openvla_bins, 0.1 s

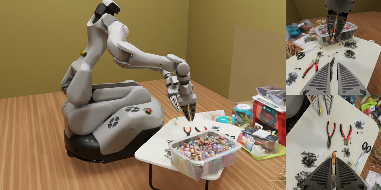R 275 139 1808, 21 87 46, 98 -22 -2, 10. L 236 92 1954, 23 82 -52, -97 15 -20, 21. Base. Head -54 47. Camera 895, 0 -94 -34

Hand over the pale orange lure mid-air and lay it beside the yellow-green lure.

123 124 144 129 120 122 5 128 129 127 128 128 129 47 128 128 128 128 128
